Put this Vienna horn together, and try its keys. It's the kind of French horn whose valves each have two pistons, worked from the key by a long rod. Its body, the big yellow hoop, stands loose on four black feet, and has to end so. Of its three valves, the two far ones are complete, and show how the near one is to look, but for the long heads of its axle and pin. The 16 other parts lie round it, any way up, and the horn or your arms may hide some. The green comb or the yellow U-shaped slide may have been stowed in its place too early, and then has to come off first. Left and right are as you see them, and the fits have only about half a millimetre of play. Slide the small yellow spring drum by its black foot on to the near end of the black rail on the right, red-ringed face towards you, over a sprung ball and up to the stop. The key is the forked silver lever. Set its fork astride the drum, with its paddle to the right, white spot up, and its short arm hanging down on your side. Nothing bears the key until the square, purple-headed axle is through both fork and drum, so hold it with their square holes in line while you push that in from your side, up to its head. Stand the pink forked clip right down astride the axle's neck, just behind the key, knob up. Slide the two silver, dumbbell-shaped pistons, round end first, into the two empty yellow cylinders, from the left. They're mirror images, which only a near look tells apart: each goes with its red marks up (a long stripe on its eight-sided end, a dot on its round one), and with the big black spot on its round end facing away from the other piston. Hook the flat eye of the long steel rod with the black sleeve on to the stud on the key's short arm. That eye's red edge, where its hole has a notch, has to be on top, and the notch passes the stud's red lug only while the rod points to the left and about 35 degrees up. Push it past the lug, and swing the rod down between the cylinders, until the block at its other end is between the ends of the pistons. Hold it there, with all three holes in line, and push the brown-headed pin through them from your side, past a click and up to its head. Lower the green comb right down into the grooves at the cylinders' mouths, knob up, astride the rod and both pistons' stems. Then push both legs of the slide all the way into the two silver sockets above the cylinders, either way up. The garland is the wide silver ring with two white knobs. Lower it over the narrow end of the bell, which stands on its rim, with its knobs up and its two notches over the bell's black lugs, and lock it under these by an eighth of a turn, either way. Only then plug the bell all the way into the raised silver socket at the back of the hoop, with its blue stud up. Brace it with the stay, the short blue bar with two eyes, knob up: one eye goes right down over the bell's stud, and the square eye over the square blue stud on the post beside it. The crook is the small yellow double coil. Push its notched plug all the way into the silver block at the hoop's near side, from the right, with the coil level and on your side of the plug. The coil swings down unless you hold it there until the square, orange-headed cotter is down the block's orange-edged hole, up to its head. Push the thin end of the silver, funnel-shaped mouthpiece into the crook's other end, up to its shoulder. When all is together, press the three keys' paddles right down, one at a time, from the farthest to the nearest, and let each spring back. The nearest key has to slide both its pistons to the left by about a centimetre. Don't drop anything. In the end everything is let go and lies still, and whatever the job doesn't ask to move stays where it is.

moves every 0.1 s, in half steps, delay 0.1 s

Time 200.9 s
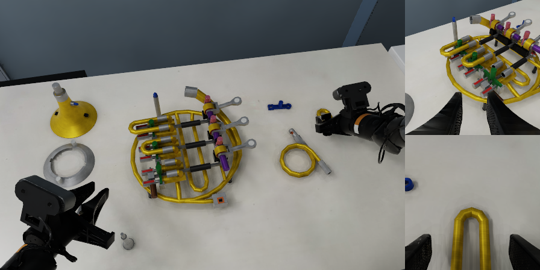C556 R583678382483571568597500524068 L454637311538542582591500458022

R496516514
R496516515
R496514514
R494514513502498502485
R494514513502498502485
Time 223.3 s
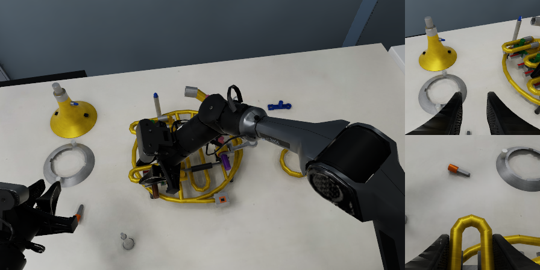C556 R465662332430569483477500597038 L431637313511542590599501488022

hold
R500500500
hold
R502500500
R504500501
R508500501
R512502502
R512502502
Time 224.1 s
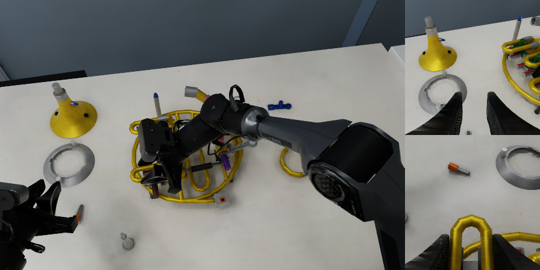C556 R467662332430570484477500597038 L431637313511542590599501488022

R512500502
R512502502
R512502502
R510502502
R500500500
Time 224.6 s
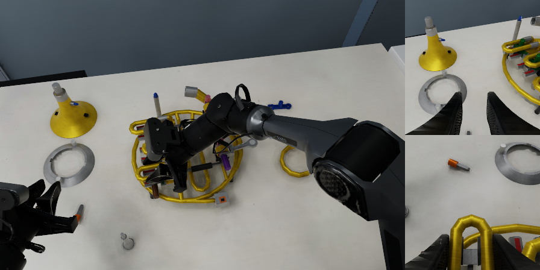C556 R469662333430570484478500597038 L431637313511542590599501488022

R500500500
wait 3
R498500500502500502490
R500500500
R504500501
hold
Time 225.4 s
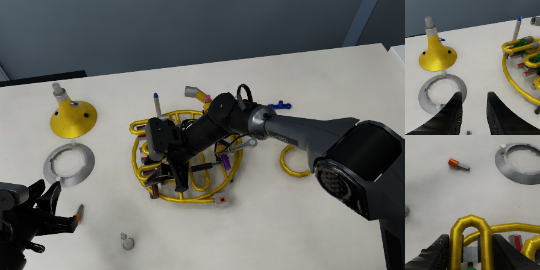C556 R470662333429569484477500597038 L431637313511542590599501488022

hold
hold
hold
R500500500
R498500500
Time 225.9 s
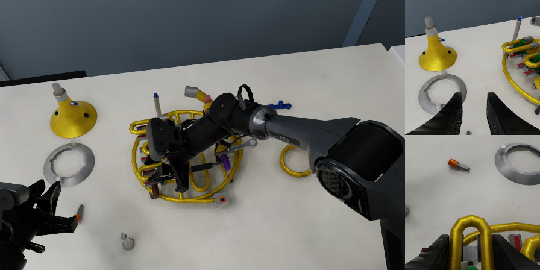C556 R470662333429569484477499597038 L431637313511542590599501488022

R498500500500500500514
R498500500500500500513
R498500500500500500511
hold
R498498500
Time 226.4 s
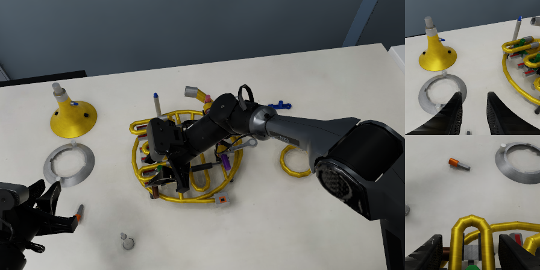C556 R470662333429569484477500597049 L431637313511542590599501488022

hold
R504492503
R510486504
R523476506
R534466505
R526474500
R515486496
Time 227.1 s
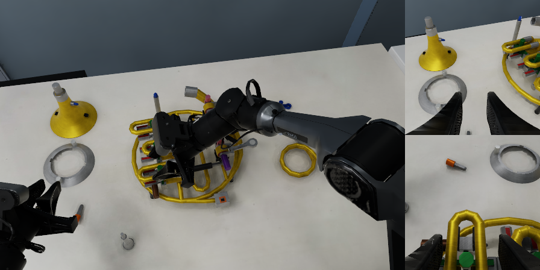C556 R473658335429568486479498598049 L431637313511542590599501488022

R506496491
R504500490
R504500490
R504498490
R503498492
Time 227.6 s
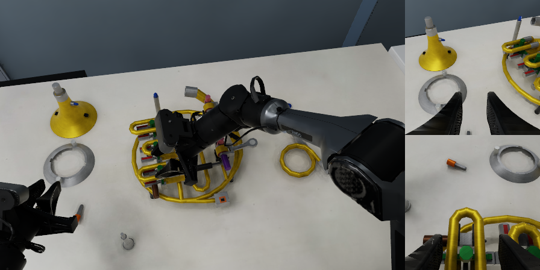C556 R474657335429569485478498598049 L431637313511542590599501488022

R501498496
hold
hold
hold
R494480489501498504500 L494514515488502500518
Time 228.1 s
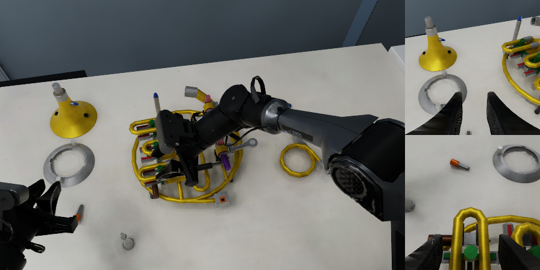C556 R474657334429569484477499597049 L431637313511542590599501488022

R485460477503496509500 L487528530476504500518
R502434464508504503500 L475548543462504500510
R520416452512512498500 L466564547453504503500
R557428474514530486500 L454578545449502504500
R588450504518544476500 L447584542448500508500
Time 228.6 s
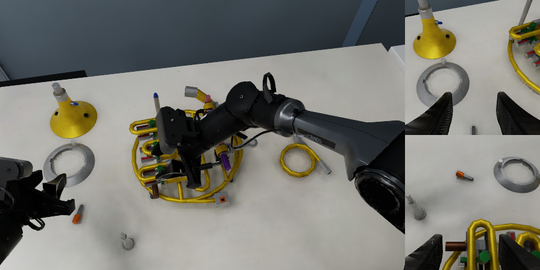C556 R477646328428569489480495598049 L428644321514560579599499484041

R615474538521560471500 L438588535450496510500
R630482561525568471500 L430590534451494513500
R636478574529574480500 L437594531460492512500
R637470580532574489500 L445598530468494511500
R631460579534572501500 L463590527481494507500
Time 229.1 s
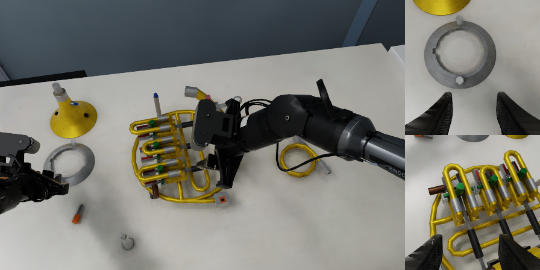C556 R501639334446580525517481597049 L417662329509583554599498487041

R626450574537570510500 L480576527493498507500
R616436563541564521500 L491544521
R609426554546556529500 L494520513
R602418532550546544500 L495508503
R597412513554536555500 L496506501
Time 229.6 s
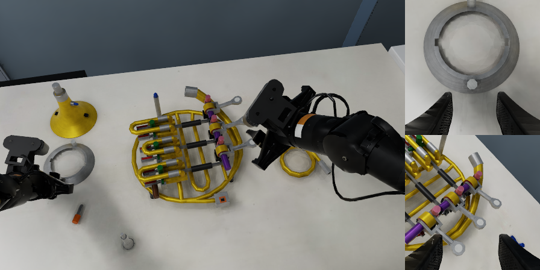C556 R528630345462565566560464571049 L414673333506587550599500488041

R584420491554524559500 L496506499
R576428480552518557500 L496506497
R541458468535502548500 L496506497
R510482459520488538500 L498504498
R482514449500476528500 L498504498
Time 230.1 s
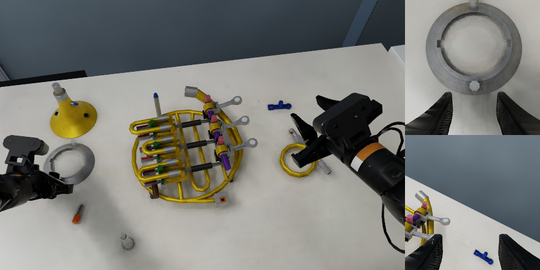C556 R546619343460528587583472548049 L413674333505586550599501488041

R469536442488470522500
R467560440473470518500
R467576440464470513500
R479578456460476508500
R487576470461482504500
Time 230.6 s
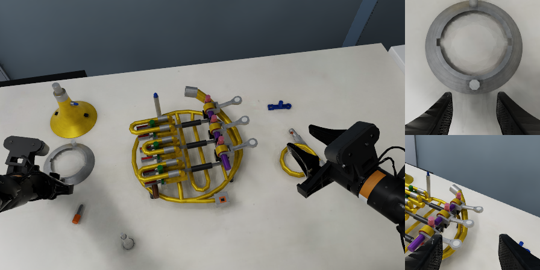C556 R543629332444533576578489562049 L413674333505587550599501488041

R491548482473488504500
R492526489485492504500
R491510494493494503500
R490504496495494503500
R490504496496496501500
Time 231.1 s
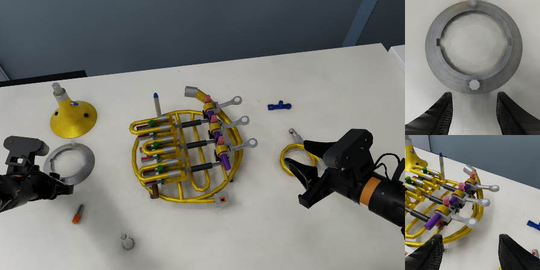C556 R543636330441542569575497566049 L413674333505587550599501488041

R490502496497496504500
R492500499
R494500499
R494498499
hold
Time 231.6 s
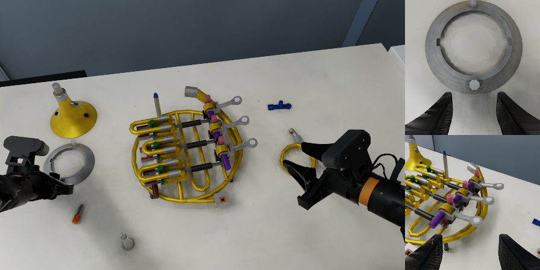C556 R542637329439542567574500567049 L413674333505587550599501488041

hold
hold
hold
hold
L501512504
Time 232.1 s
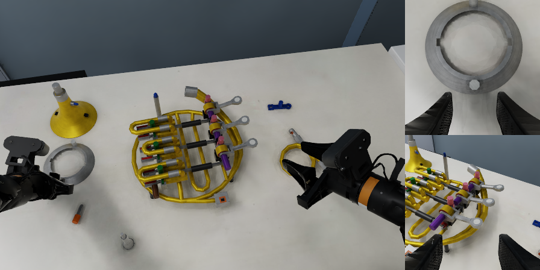C556 R542636329439542567574500567049 L413674333505587550599501488041

L501522508
L501520508
L503518509
L502516510
L504516511
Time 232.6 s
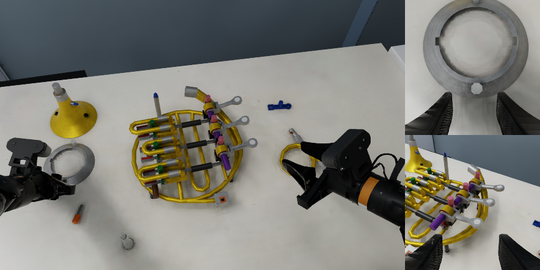C556 R542636329439542567574500567049 L413678334505587550599500489041

L505514509
L504512511502500500485
L504512511502500500485
L502512510500500500492
L503506507
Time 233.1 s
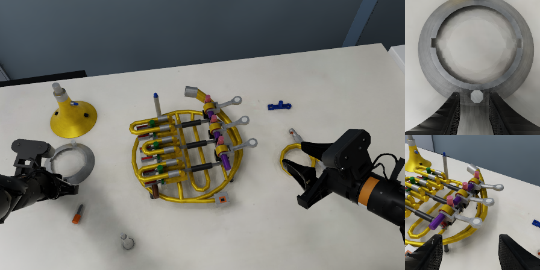C556 R542636329439542568574500567049 L413681336505587550599500489026

L503500505
L503496507
L503494507
L501494506
L501494506
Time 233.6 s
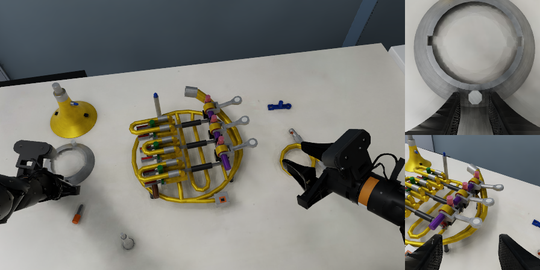C556 R542636329439542568574500567049 L414682336506587549599500489026

L499496506
L499496504
hold
hold
L500500500500500500483
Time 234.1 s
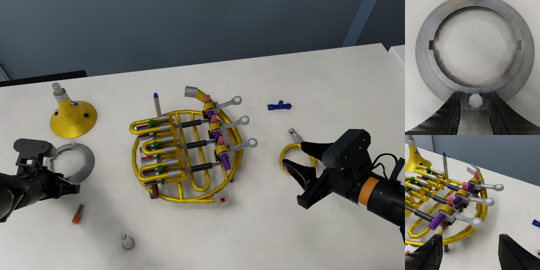C556 R542636329439542568574500567049 L413682336505587550599500489026

L500500500500500500483
L500500500500500500492
hold
hold
hold
L500500500500500500489
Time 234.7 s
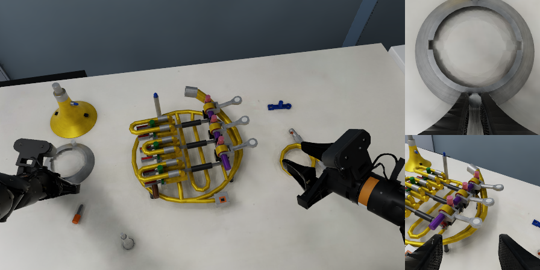C556 R542636329439542568574500567049 L413682336505587550599500489011

L500500500500500500489
L500500500500500500490
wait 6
L500480500
L500460500
L502422514504500499490
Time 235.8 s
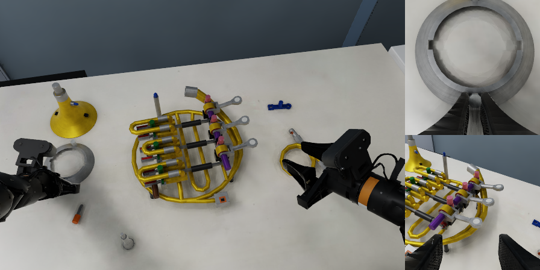C556 R542636329439542568574500567049 L413681336505587549599500489011

L503390533509502497490
L502368549511502496490
L503360557509504495490
L501360559507502497490
L499360559
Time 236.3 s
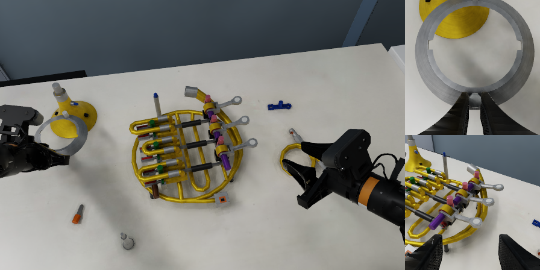C556 R542636329439542568574500567049 L413659345508584553599499487011

L495372558502498500490
L493388558500494500490
L488426565496492501490
L487456571492488501490
L486522577490488502490
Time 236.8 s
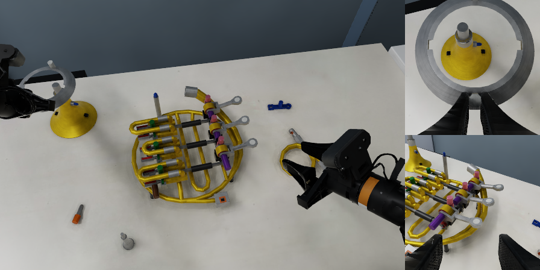C556 R542636329439542568574500567049 L411635360506583555599500489011

L488574577488488502490
L492620551492494501490
L494640527
L496630514
L496616510
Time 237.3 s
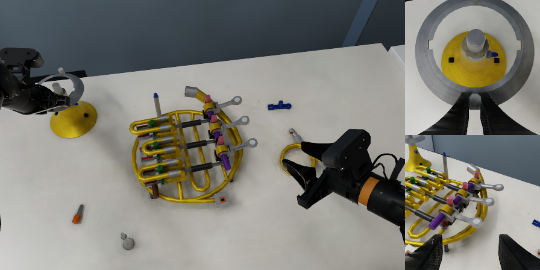C556 R542636329439542568574500567049 L409655370502588548600501495011

L498588510
L500568510
L501546508
L501532508
L501516506
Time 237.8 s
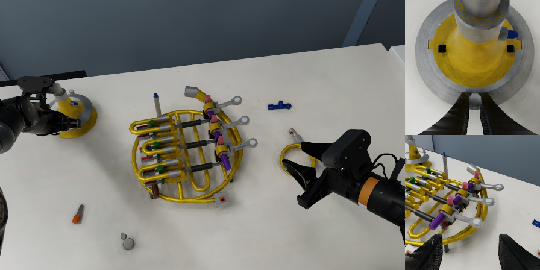C556 R542636329439542568574500567049 L409673371502587548600501495011

L501504504
hold
hold
hold
L504500503
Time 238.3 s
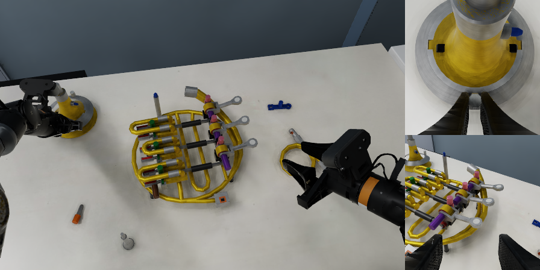C556 R542636329439542568574500567049 L409674371502587549600501495011

L504500503
L504502503
L504504503
L502506500
L502508500
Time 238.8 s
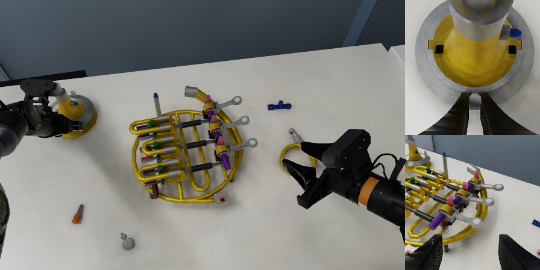C556 R542636329439542568574500567049 L409675371502587550600501495011

L502508500
L502504500
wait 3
L500500500
L498500500
L496504499
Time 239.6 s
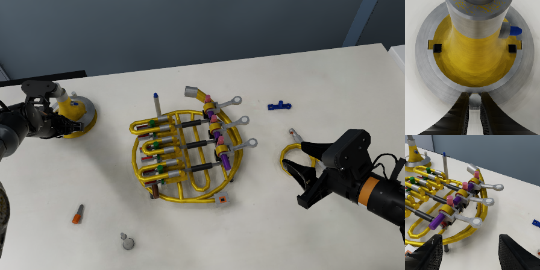C556 R542636329439542568574500567049 L410676371502587550600501495011

L496506499
L496510499
L496514499
L496516499
L496514499
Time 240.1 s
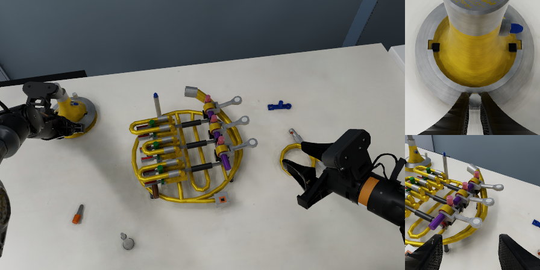C556 R542636329439542568574500567049 L410677371502586550600501494011

L496508499
L496504499
hold
hold
L496502499
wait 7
L498502500
L498506500
L500508500
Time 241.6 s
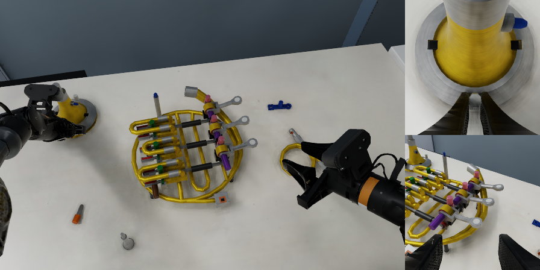C556 R542636329439542568574500567049 L410679371502586550600501494011

L500512500
L500508500
L500504500
hold
hold
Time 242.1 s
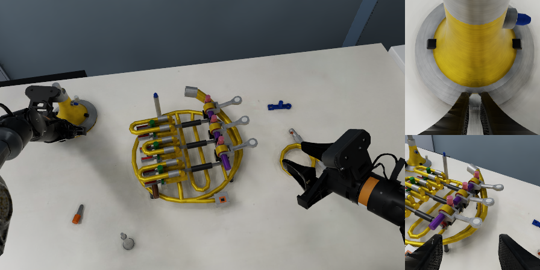C556 R542636329439542568574500567049 L410680372502586550600501494011

L506502501500492500490
L510502502500482498490
L512502500500472498490
L516502499500468500490
L514502498498474500490
L514502498498474500490
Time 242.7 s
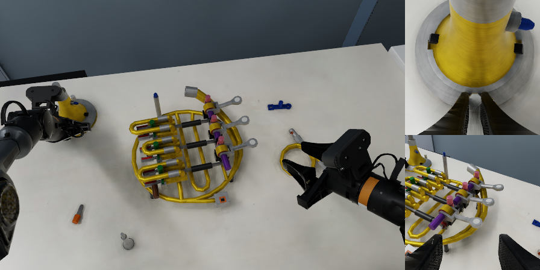C556 R542636329439542568574500567049 L411680372496586551600500509011

L514502498498472500490
L512502500498476500490
L512500502498474502490
L512500502498470502490
L510500502498474502490
